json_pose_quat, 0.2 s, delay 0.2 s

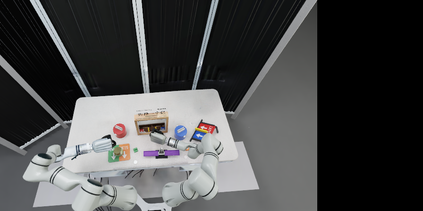R 437 -48 67, 74 1 -67, -1 100 1, 13, tips -14 99 104, -32 113 132, -29 87 77, -41 86 60, -60 81 54. L 346 249 164, 51 -11 -85, -20 -98 0, 20, tips 16 95 109, 41 112 136, 36 84 80, 49 85 63, 64 81 53. Camera -121 -46 1233, 55 -2 -83, -6 -100 -1
{"right": {"position": [0.437, -0.048, 0.067], "rotation": [0.407, -0.002, 0.913, 0.005], "gripper": 0.013, "thumb": [-0.014, 0.099, 0.104], "index": [-0.032, 0.113, 0.132], "middle": [-0.029, 0.087, 0.077], "ring": [-0.041, 0.086, 0.060], "little": [-0.060, 0.081, 0.054]}, "left": {"position": [0.346, 0.249, 0.164], "rotation": [0.027, 0.957, -0.097, 0.271], "gripper": 0.020, "thumb": [0.016, 0.095, 0.109], "index": [0.041, 0.112, 0.136], "middle": [0.036, 0.084, 0.080], "ring": [0.049, 0.085, 0.063], "little": [0.064, 0.081, 0.053]}}

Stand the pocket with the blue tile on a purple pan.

{"right": {"position": [0.448, -0.047, 0.063], "rotation": [0.406, -0.009, 0.914, 0.002], "gripper": 0.018, "thumb": [-0.014, 0.100, 0.104], "index": [-0.032, 0.113, 0.131], "little": [-0.060, 0.081, 0.055]}, "left": {"gripper": 0.018}}
